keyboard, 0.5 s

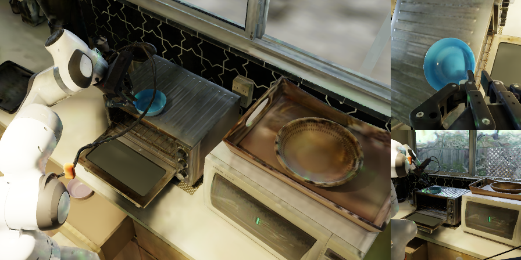R -211 986 985, 51 85 13, -34 34 -88, 19. Camera 1579, 0 75 66, 100 0 0

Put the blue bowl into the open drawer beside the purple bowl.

> d12 f21 w4 z13
